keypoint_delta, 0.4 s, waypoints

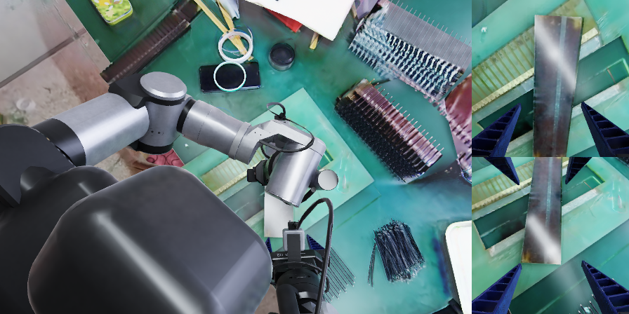R 121 1013 41, -3 76 65, 100 -2 7, 88. L 101 1007 191, -1 98 19, 100 0 6, 87. Camera 1057, 0 97 23, 100 0 0

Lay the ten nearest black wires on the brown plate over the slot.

R516491483504531441478524474 L458506539479498512509498497
